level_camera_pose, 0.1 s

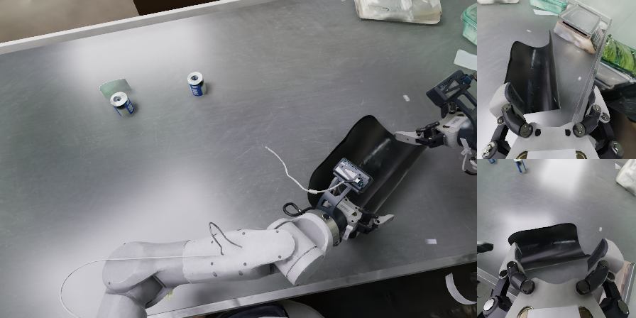R 340 599 385, -47 56 68, 82 -2 57, 126. L 230 669 233, 76 36 54, 63 -22 -75, 126. Camera 874, -8 89 45, 100 9 0
R585650346453556568582498557126 L557667308576536554563478425126

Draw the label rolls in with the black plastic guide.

L563674304574539555562490422126
